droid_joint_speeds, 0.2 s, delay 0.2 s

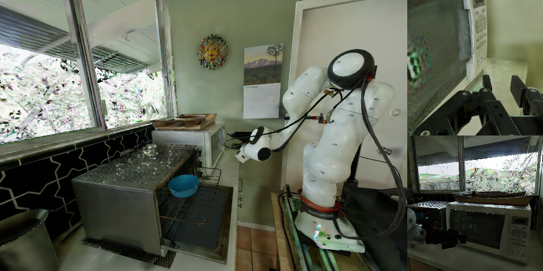R joints -5 -23 -25 -166 -142 123 -24, 386 -325 170, 51 -84 -16, -86 -51 -8, 31. Camera 241 661 477, 36 -90 -23, -93 -36 -4

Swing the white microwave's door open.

[0.05, 0.62, -0.16, 0.57, -0.21, 0.18, 0.37, 0.66]
